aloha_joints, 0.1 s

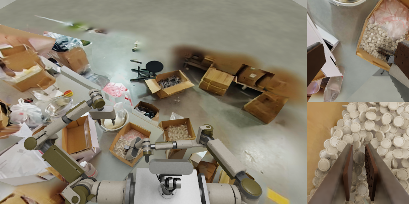R joints -20 108 -80 -118 -61 -158, 318 259 47, 6 52 -85, 98 -20 -6, 13. L joints -30 37 -104 -114 107 -56, 417 374 311, 2 -1 -100, 1 -100 1, 84. Camera -128 72 1197, 64 -1 -77, 2 -100 2
[-0.526, 0.652, -1.821, -1.990, 1.866, -0.978, 1.00, -0.354, 1.881, -1.390, -2.057, -1.072, -2.765, 0.16]

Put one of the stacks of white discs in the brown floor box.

[-0.526, 0.652, -1.821, -1.990, 1.866, -0.978, 1.00, -0.282, 1.869, -1.420, -2.001, -1.066, -2.746, 0.08]
